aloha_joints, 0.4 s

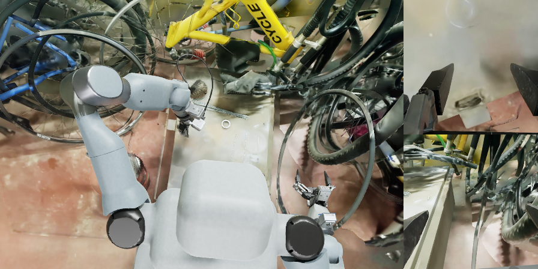R joints -146 70 60 133 36 16 -6, 252 -370 419, 95 0 -31, 0 -100 1, 101. L joints 125 69 -58 -101 -55 10 35, 407 105 323, -7 -16 -98, -91 41 0, 61. Camera -25 38 1526, 33 2 -94, 8 -100 1
[2.175, 1.196, -1.013, -1.757, -0.967, 0.166, 0.619, 0.60, -2.540, 1.218, 1.049, 2.324, 0.633, 0.275, -0.112, 1.00]

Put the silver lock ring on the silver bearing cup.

[2.336, 1.441, -1.189, -1.427, -1.002, 0.187, 0.770, 0.59, -2.540, 1.218, 1.049, 2.324, 0.633, 0.275, -0.112, 1.00]
